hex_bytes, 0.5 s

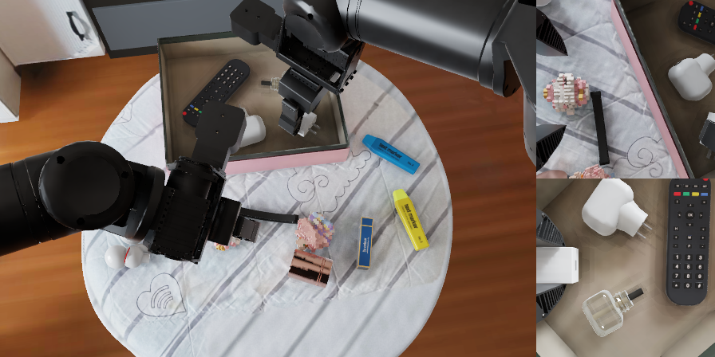R 50 716 407, -7 100 6, 58 0 81, 36. L -68 692 222, 7 97 24, 95 0 -30, 71. Camera 754, 0 92 39, 100 0 0

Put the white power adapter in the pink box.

7F67FD89A81180480370080283F8077F68018073DF
